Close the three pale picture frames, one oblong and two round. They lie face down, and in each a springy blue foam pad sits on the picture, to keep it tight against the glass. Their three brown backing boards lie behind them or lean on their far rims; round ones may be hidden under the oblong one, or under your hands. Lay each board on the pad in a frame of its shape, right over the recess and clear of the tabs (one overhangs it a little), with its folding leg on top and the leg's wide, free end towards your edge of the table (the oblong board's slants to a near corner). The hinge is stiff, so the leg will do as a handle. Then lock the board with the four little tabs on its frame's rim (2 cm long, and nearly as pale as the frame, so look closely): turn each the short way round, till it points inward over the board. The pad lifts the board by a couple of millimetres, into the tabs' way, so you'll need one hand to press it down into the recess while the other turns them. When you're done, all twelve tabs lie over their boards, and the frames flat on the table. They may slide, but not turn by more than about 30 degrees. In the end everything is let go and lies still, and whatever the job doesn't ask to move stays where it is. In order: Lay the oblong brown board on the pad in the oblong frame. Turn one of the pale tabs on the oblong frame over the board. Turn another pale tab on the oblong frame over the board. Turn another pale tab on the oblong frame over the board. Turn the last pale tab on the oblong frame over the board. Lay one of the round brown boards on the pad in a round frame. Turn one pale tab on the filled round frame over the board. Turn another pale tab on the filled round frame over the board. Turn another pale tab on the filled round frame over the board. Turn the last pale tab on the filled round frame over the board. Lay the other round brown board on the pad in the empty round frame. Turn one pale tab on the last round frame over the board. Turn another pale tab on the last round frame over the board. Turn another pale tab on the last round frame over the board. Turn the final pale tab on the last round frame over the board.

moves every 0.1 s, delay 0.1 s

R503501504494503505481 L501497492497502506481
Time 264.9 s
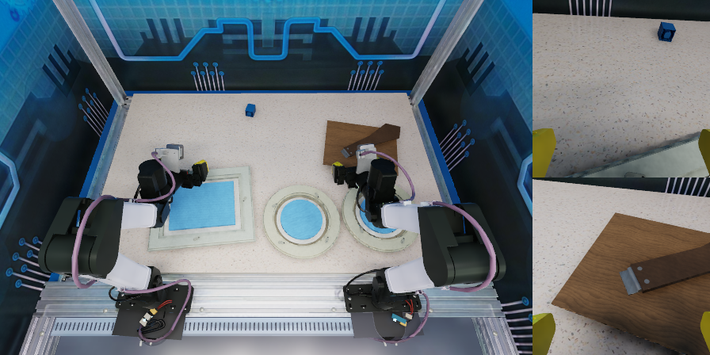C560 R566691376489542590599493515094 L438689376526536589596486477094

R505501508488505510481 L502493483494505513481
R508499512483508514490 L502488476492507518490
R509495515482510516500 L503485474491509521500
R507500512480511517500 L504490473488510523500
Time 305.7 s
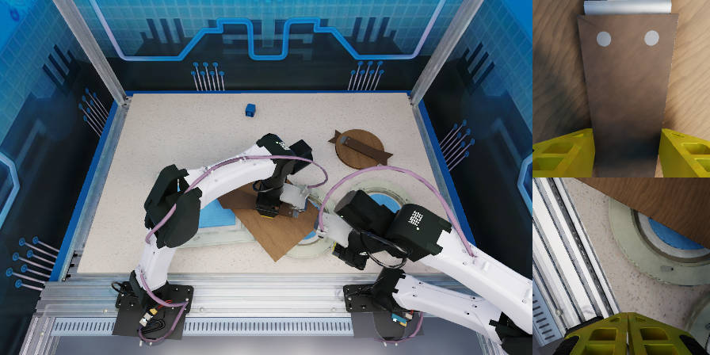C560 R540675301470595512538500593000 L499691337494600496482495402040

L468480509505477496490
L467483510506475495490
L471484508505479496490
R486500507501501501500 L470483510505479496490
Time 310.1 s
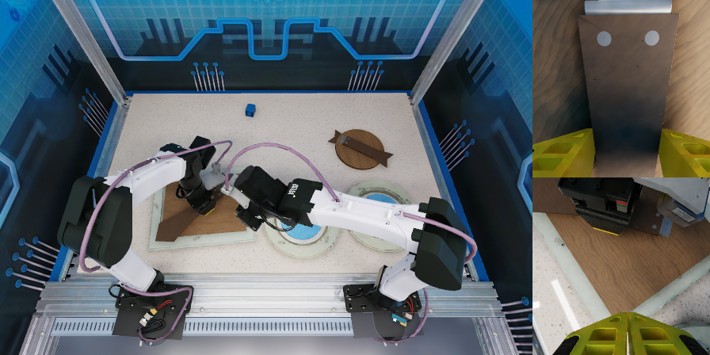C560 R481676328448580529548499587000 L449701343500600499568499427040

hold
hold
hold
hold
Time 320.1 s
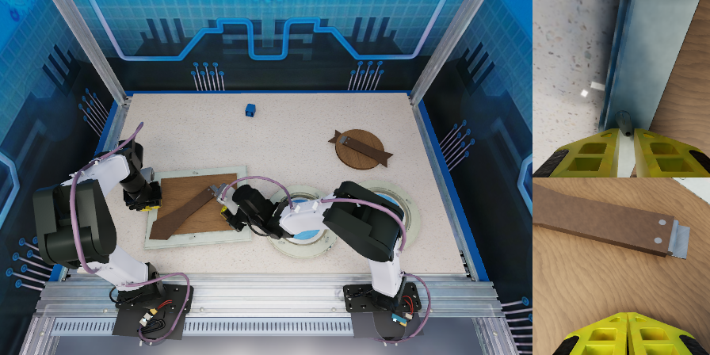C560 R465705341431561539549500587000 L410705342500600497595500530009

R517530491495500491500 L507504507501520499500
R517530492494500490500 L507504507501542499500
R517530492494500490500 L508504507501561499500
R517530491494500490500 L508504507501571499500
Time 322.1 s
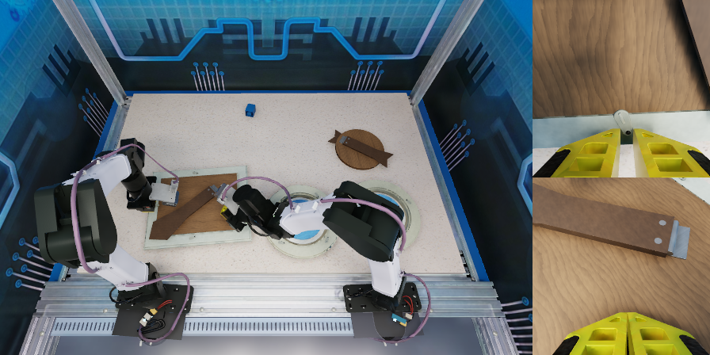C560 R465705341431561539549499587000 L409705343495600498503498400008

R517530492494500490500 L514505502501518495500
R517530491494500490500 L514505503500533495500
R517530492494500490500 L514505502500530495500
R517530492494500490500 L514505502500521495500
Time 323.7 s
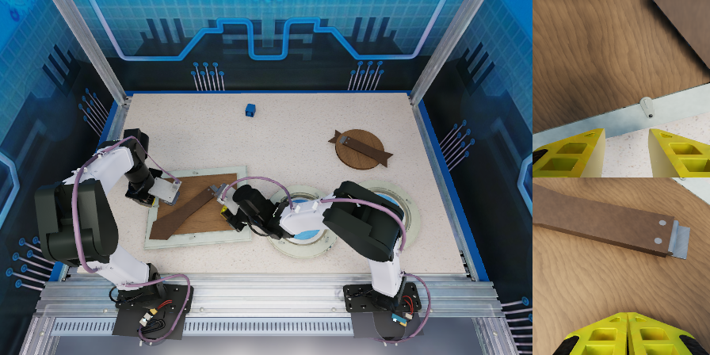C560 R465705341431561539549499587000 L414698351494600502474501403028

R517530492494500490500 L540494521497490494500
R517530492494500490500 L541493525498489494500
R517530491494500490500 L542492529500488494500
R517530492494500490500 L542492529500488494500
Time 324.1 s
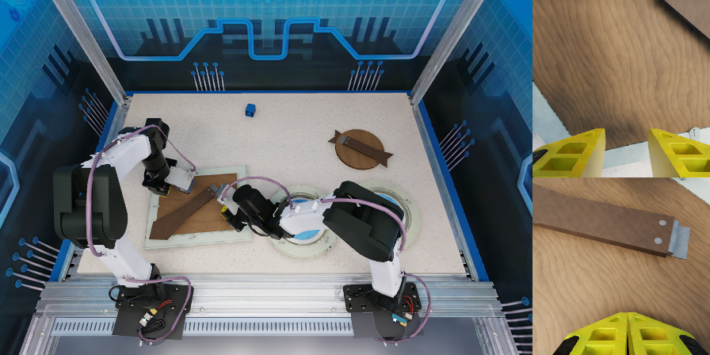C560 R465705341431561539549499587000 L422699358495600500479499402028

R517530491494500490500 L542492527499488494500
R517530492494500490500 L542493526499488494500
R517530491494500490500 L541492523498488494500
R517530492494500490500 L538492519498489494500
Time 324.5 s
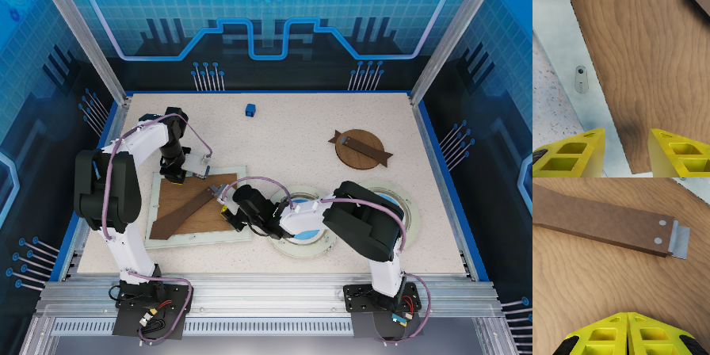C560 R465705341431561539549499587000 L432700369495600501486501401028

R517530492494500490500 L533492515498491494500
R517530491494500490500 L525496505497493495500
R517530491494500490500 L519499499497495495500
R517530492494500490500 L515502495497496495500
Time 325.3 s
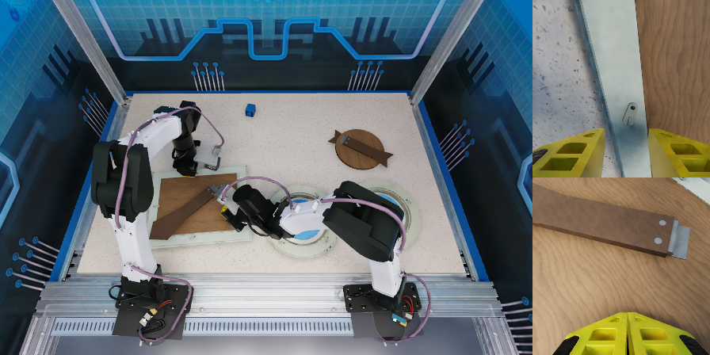C560 R465705341431561539549499587000 L437702374495600500494500400028

R517530492494500490500 L515507497499498494500
R517530492494500490500 L515506498500498494500
R517530491494500490500 L515506499500499494500
R517530491494500490500 L515506500500499494500
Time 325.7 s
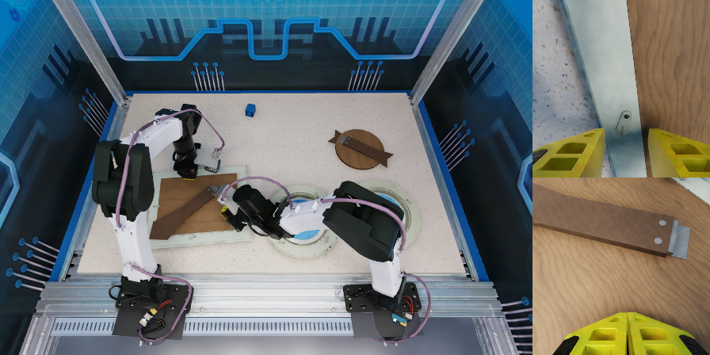C560 R465705341431561539549499587000 L437704373494600499494499400028

R517530492494500490500 L515506501500499494500
R517530492494500490500 L515505500500499494500
R517530492494500490500 L515503499500499494500
R517530491494500490500 L515503499500499494500
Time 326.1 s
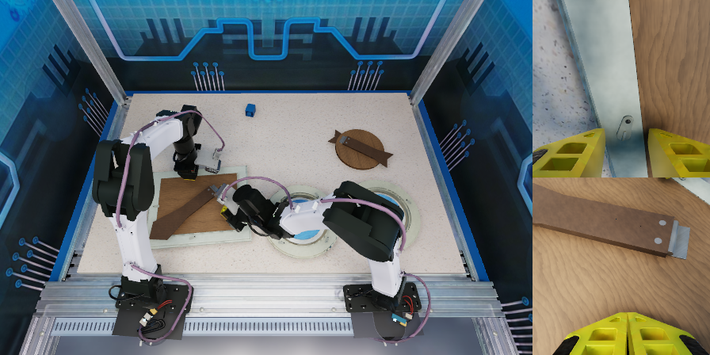C560 R465705341431561539549499587000 L437705374495600499494499400028

R517530492494500490500 L515503499500499494500
R517530492494500490500 L515503499500499494500
R517530491494500490500 L515503499500499494500
R517530492494500490500 L515503499500499494500
R517530492494500490500 L515503499500499494500
R517530491494500490500 L519503499499499493481
R517530491494500490500 L522502499499499491481
R517530492494500490500 L524501496498499490490
R517530492494500490500 L526501495498499490500
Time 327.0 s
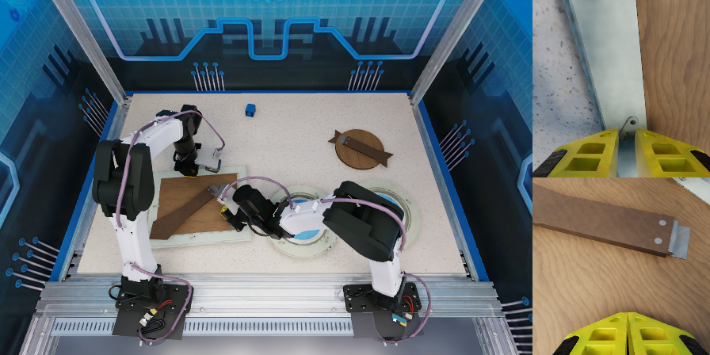C560 R465705341431561539549499587000 L437705374495600501494500400011

R517530492494500490500 L525502495498499490500
R517530491494500490500 L525503495498499490500
R517530491494500490500 L525503495498477490500
R517530491494500490500 L526503495498456490500
R517530491494500490500 L526503495498439490500
R517530491494500490500 L527503496499431490500
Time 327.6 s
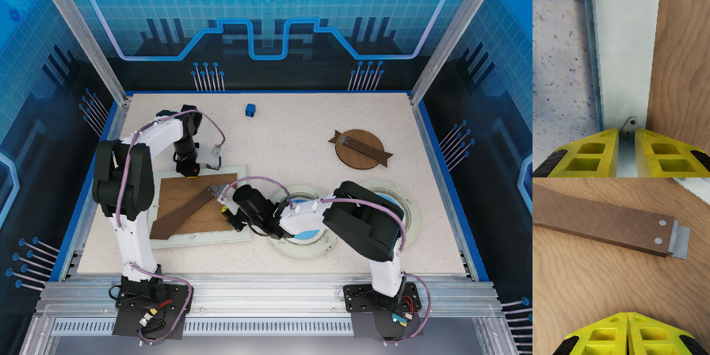C560 R465705341431561539549499587000 L437705373495600499523500403011

R517530492494500490500 L527503497499426490500
R517530491494500490500 L527503498500424490500
R517529492494500490500 L527503500501423491500
R517530491494500490500 L526503502501422492500
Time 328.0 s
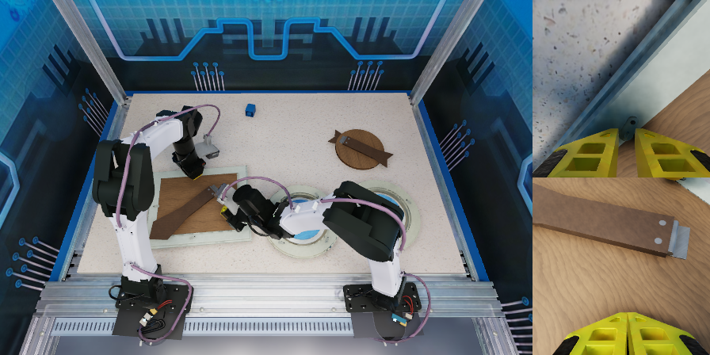C560 R465705341431561539549499587000 L438705371496600495581500441011

R517530491494500490500 L525503504502422492500
R517530491494500490500 L524503505502422493500
R517530491494500490500 L522503506503443494500
R517530491494500490500 L520503507504464494500
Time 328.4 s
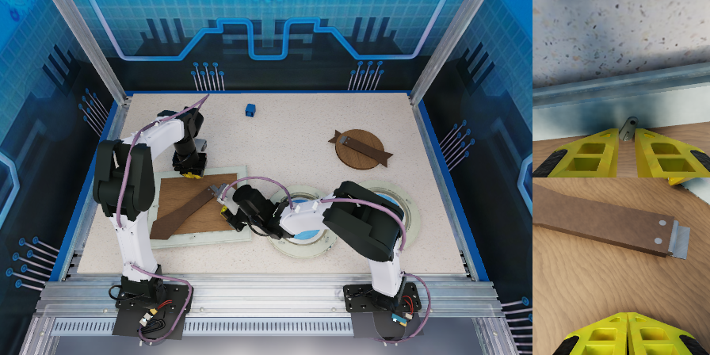C560 R465705341431561539549499587000 L440705370499600494600501506011

R517530491494500490500 L518503508504481494500
R517530492494500490500 L517503508504489494500
R517530491494500490500 L516503508504493494500
R517530491494500490500 L516503508504495494500
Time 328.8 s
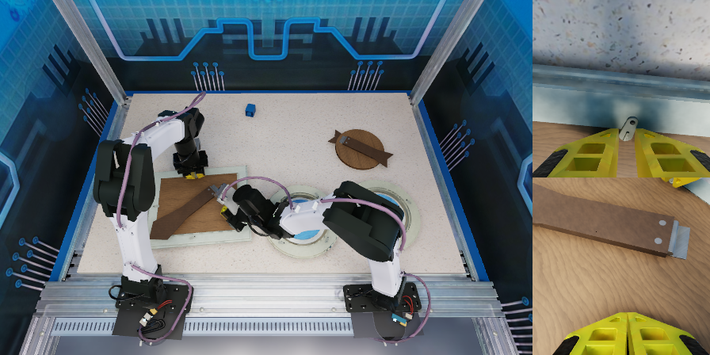C560 R465705341431561539549499587000 L440705370499600494598502519011

R517530492494500490500 L516503508504496494500
R517530492494500490500 L516503508504497494500
R517530491494500490500 L516483508504497494518
R517530491494500490500 L516463508504497494518
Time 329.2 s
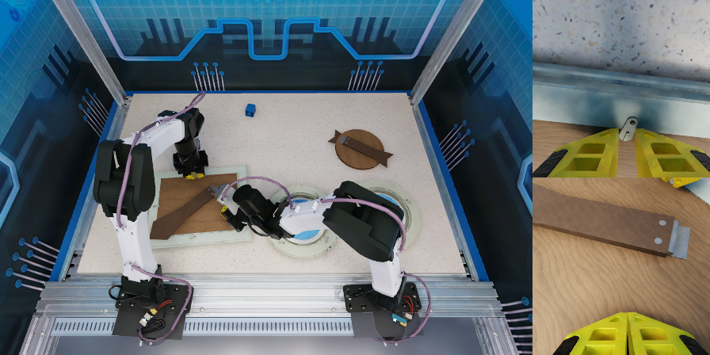C560 R465705341431561539549499587000 L440705370499600494598502521014

R517530492494500490500 L517460494504493494511
R517530491494500490500 L517460477503488494500
R517530491494500490500 L516468469501488495500
R517530492494500490500 L516476460500486495500
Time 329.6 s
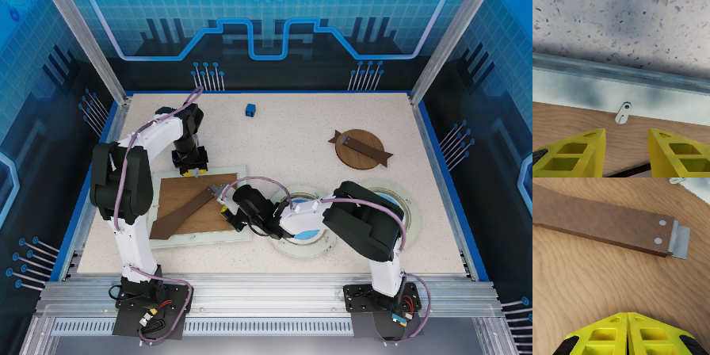C560 R465705341431561539549499587000 L442698367500600497596501527028

R517530491494500490500 L515484458500484494500
R517530492494500490500 L515490452499482494500
R517530491494500490500 L515488470503485494500
R517530491494500490500 L517487475505484494500
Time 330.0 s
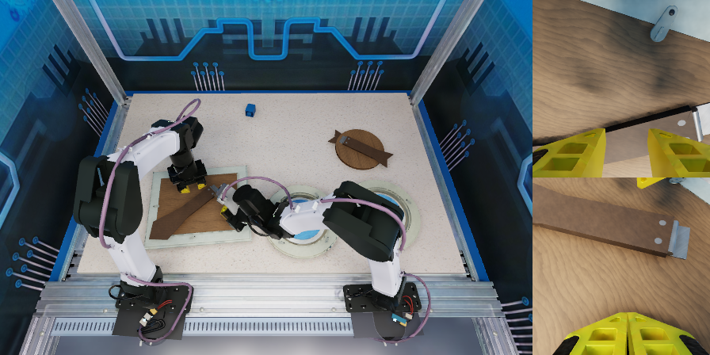C560 R465705341431561539549499587000 L442698353500600492593504538028

R517530492494500490500 L517489473505483494500
R517530492494500490500 L517491463504481494500
R517530491494500490500 L516490473504484493500
R517530491494500490500 L516490473505483493500
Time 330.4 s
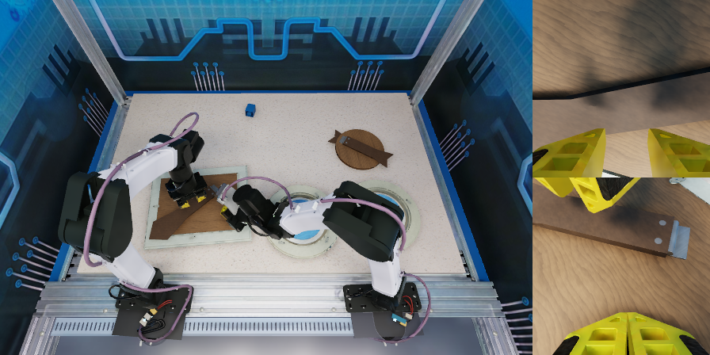C560 R465705341431561539549499587000 L443699342500600492587504549028

R517530492494500490500 L516492471504482494500
R517530492494500490500 L516494461503481494500
R517530491494500490500 L515492472503484494500
R517530491494500490500 L514493472503483494500
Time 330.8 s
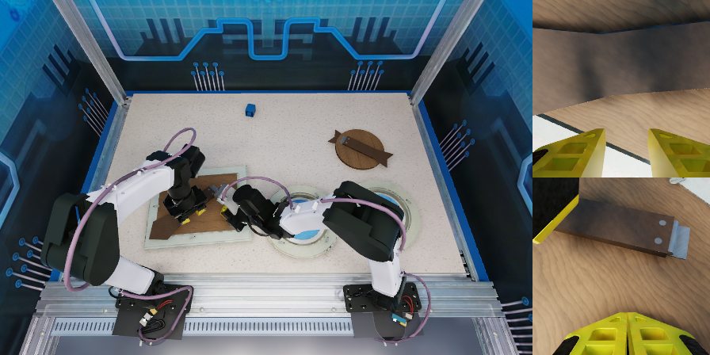C560 R465705341431561539549499587000 L444699329501600493578504562028

R517530491494500490500 L514494471502482494500
R517530491494500490500 L514496466501483494500
R517530491494500490500 L514494470501484494500
R517530492494500490500 L512494480501487494500
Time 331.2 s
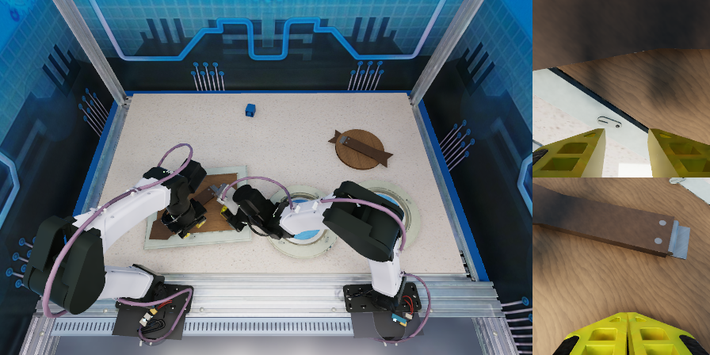C560 R465705341431561539549499587000 L445700321502600494571503570028

R517530491494500490500 L511493488500471495500
R517530491494500490500 L509493493499454496500
R517530491494500490500 L509493495498441497500
R517530491494500490500 L509494495497435498500
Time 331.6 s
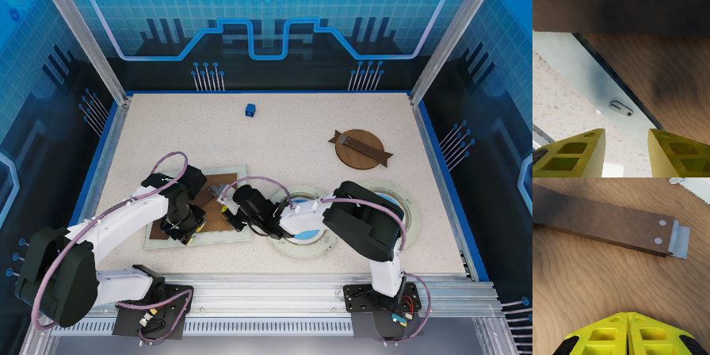C560 R465705341431561539549499587000 L446700318503600495543503590028

R517530491494500490500 L510497496498451497500
R517530492494500490500 L510501496499468496500
R517530492494500490500 L509504496499483495500
R517530491494500490500 L510505497500490495500
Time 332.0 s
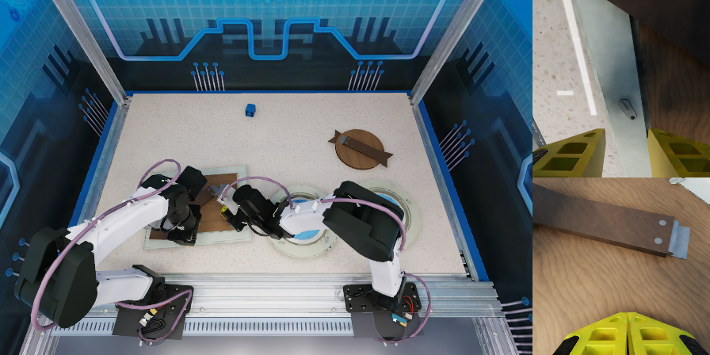C560 R465705341431561539549499587000 L445701317503600495506505600028

R517530491494500490500 L511504499501494495500
R517530491494500490500 L511504499501496495500
R517530492494500490500 L510504499500497495500
R517530491494500490500 L510504498500498495500
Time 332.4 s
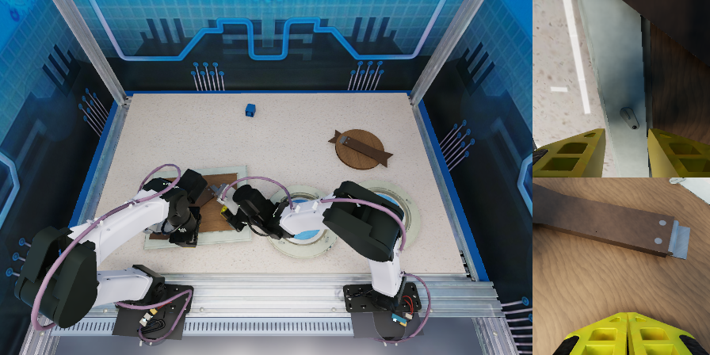C560 R465705341431561539549499587000 L446703318504600496503504600028

R517530491494500490500 L510503498500498495500
R517530492494500490500 L510503498500498495500
R517530492494500490500 L510503498499498495500
R517530491494500490500 L510504498499498496500
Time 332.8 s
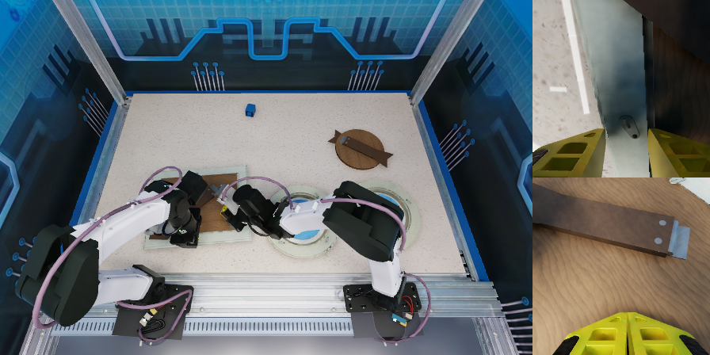C560 R465705341431561539549499587000 L446705318504600496503504600028

R517530491494500490500 L510502498499498496500
R517530492494500490500 L510502498499498495500
R517530491494500490500 L510502498499498495500
R517530491494500490500 L510502498499498496500
R517530491494500490500 L510502498499498496500
R517530492494500490500 L510502498499498495500
R517530491494500490500 L509502498499498495500
R517530491494500490500 L510502498499498496500
R517530491494500490500 L508501500499498496481
R517530491494500490500 L507499503499498495481
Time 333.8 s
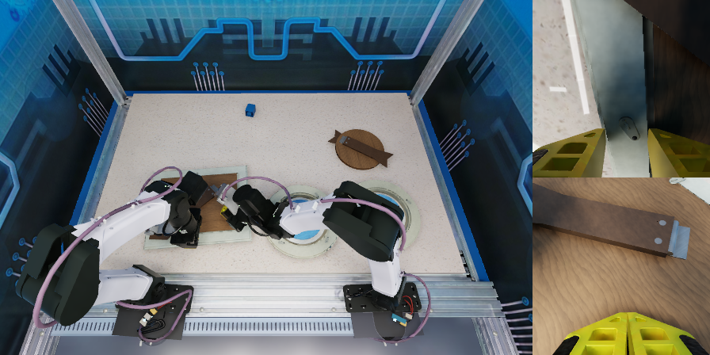C560 R465705341431561539549499587000 L446705319504600498503502600019

R517530492494500490500 L506501499498498496491
R517530492494500490500 L507502497497499496500
R517530491494500490500 L507502497498522495500
R517530491494500490500 L508502497499545495500
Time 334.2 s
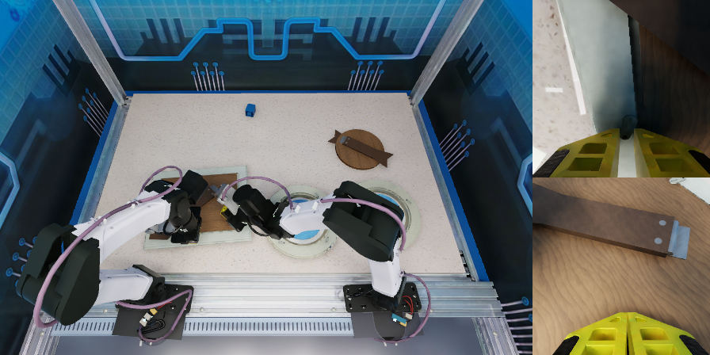C560 R465705341431561539549499587000 L446705319504600498504502600009

R517530492494500490500 L508502497501564494500
R517530492494500490500 L508502498501574494500
R517530491494500490500 L509502498502579493500
R517530491494500490500 L500500500500500500500
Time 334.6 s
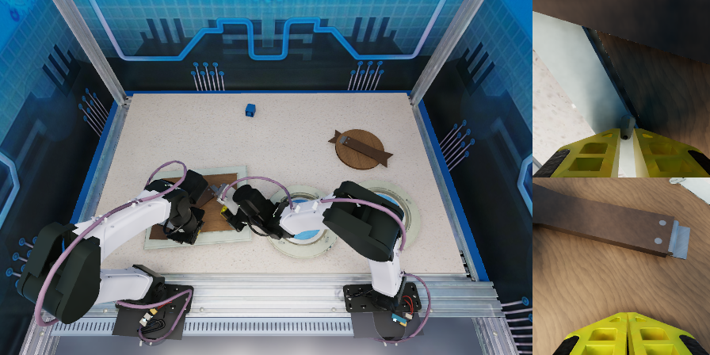C560 R465705341431561539549499587000 L446705319504600497539501592009

R517530491494500490500 L500500500500500500500
R517530492494500490500 L500500500500489500500
R517530491494500490500 L500499500500495500500
R517529491494500490500 L500499500500496500500
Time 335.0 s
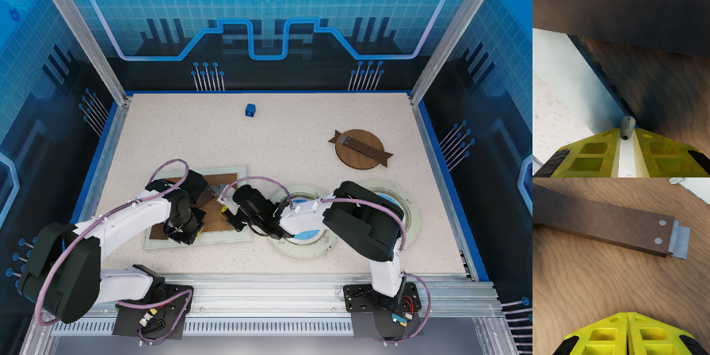C560 R465705341431561539549499587000 L446705319504600497543501590009

R517530491494500490500 L500501500500496500500
R517530492494500490500 L499502500500496500500
R517530492494500490500 L499502501501519499500
R517530491494500490500 L499502501501541499500
R517530491494500490500 L500502501502561499500
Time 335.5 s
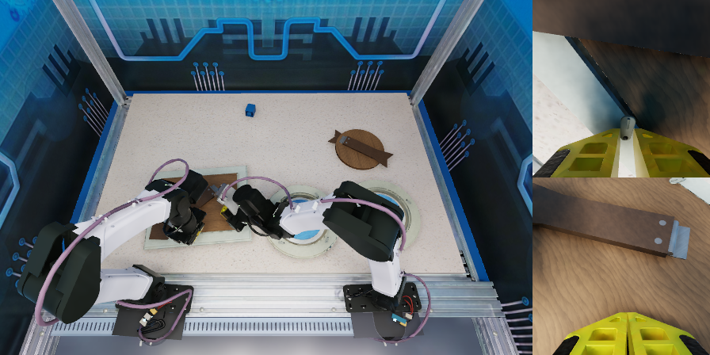C560 R465705341431561539549499587000 L445705319504600497554501584009

R517530491494500490500 L501502501502572498500
R517530491494500490500 L501502501502578498500
R517530491494500490500 L502502502502581498500
R517530492494500490500 L502502502502559498500
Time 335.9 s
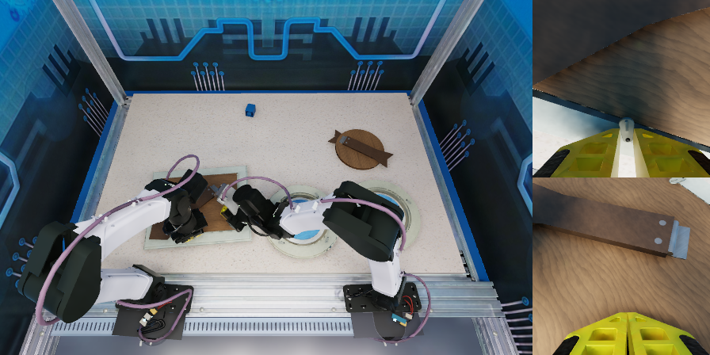C560 R465705341431561539549499587000 L445705319503600497596498529009

R517530491494500490500 L502502501501537498500
R517530491494500490500 L502502501501519499500
R517530491494500490500 L502502501501510499500
R517530492494500490500 L502502501500505499500
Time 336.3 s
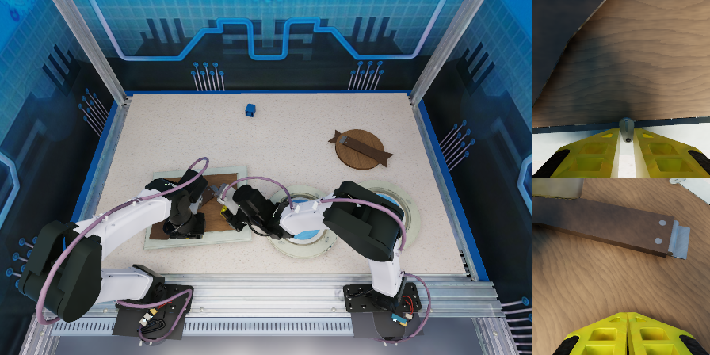C560 R465705341431561539549499587000 L445705319503600497600497501009

R517530491494500490500 L501502501500503499500
R517530491494500490500 L502502501
R517530491494500490500 L502502501
R517530491494500490500 L502502501
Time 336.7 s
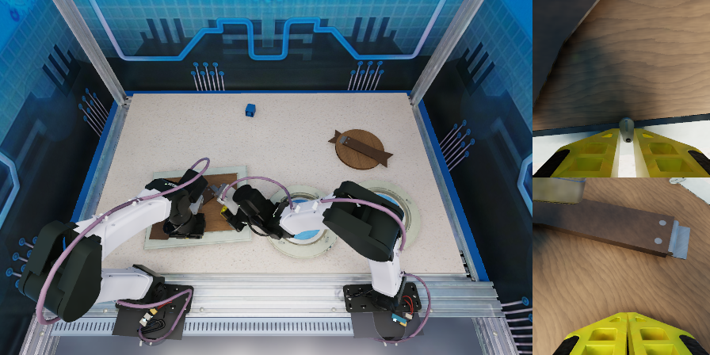C560 R465705341431561539549499587000 L445705319503600497600497498009

R513517494496500493528 L500486502501501499512
R508504497498500496528 L499471504503502499512
R506492498499500498519 L491469513509504498507
R504480500500500499500 L486470522516506495500
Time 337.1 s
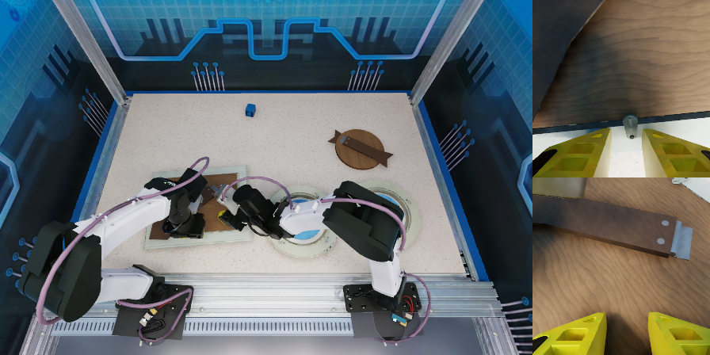C560 R465705340430561538548500588027 L444703320502600497600498497020

R503468501501501501500 L481477528521508494500
R500456503502501502500 L480483530523511495500
R499452506498504503500 L481489533525513495500
R497447509494507504500 L483489537527514495500
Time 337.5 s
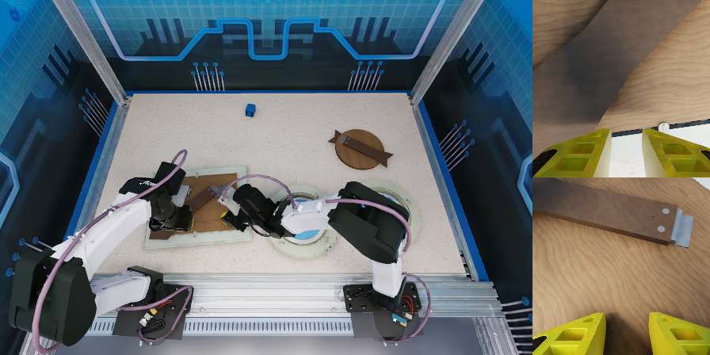C560 R468704339435567535548500588028 L435699327505599514600496492020

R496450511490511504500 L485487542529515495500
R498456511486514504500 L488484545531516494500
R501465509483516503500 L490482547533516494500
R504471508481518502500 L490480548534517495500
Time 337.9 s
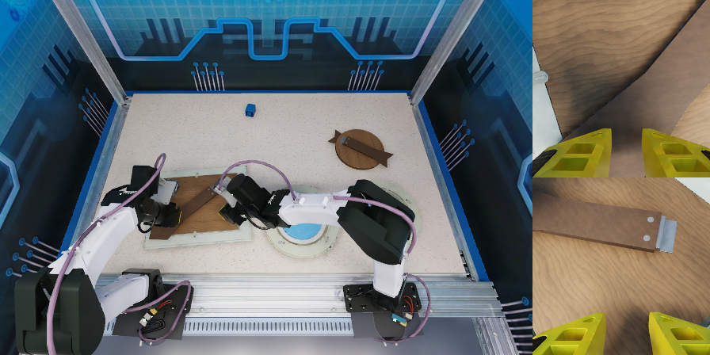C560 R467699341440572534555507583028 L426700333507595530599498486020

R504474507481519501500 L498479540529515496500
R503478507481519500500 L506477532523512496500
R504484506481520498500 L512477524517510496500
R505491505480520496500 L511479519514507496500
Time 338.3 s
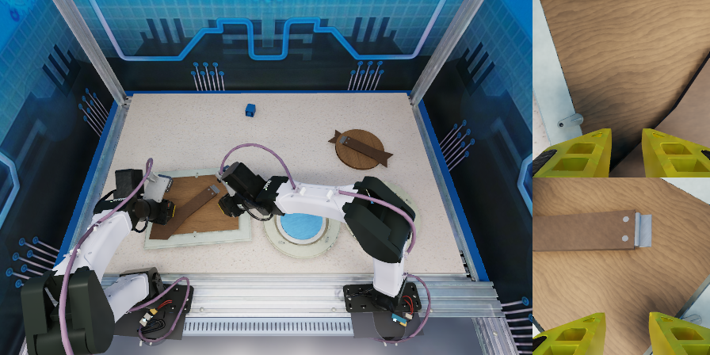C560 R469695344449581529571520568028 L422700341511589545597500476020

R507494504480521495500 L510481516512505496500
R508494503481522495500 L509482515511504496500
R508492504482523495500 L508484512509503496500
R508491504483523494500 L506490508506502497500
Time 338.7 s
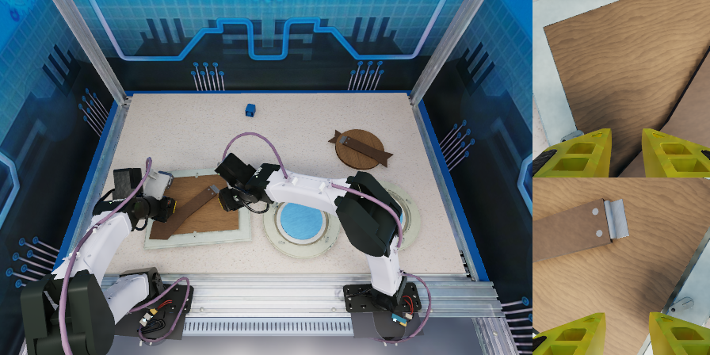C560 R471697345460589523583524551028 L424697343514585550596500473020

R508491504483524494500 L504494504503501498500
R509492504484524493500 L502497502
R510493503485525492500
R511493502485525491500
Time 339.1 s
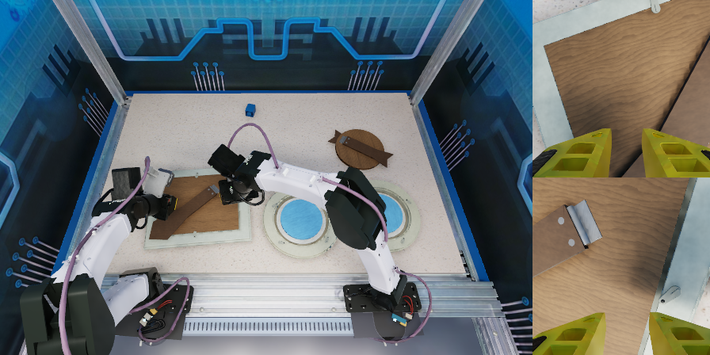C560 R472697347473595515594523525028 L425695344517583553596499472020

R512493502486525490500
R514493502487525489500
R515494501488526488500
R516494500489526487500
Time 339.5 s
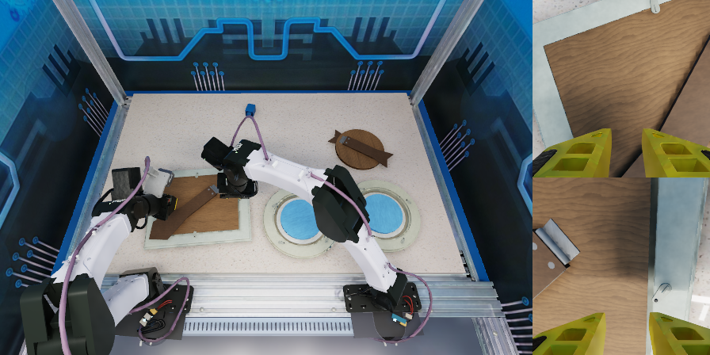C560 R473698349485598508599515501028 L425695344517583553596499472020

R517494499489526486500
R519494499490526485500
R519498498493520487500
R520500496495514490500
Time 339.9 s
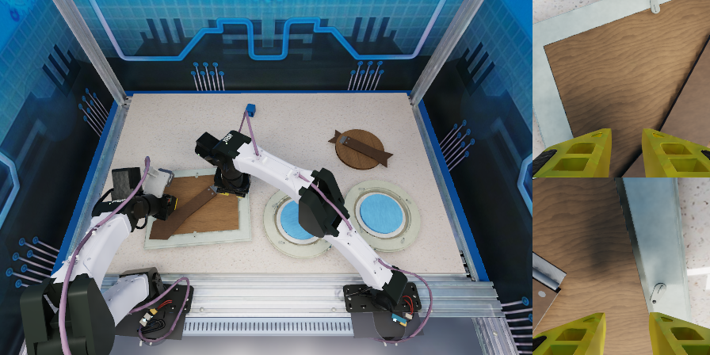C560 R473700351495600501598505479028 L425695344517583553596499472020

R519501494497508492500
R513499498500505495500
R510499499501504496500
R507497502502503498500
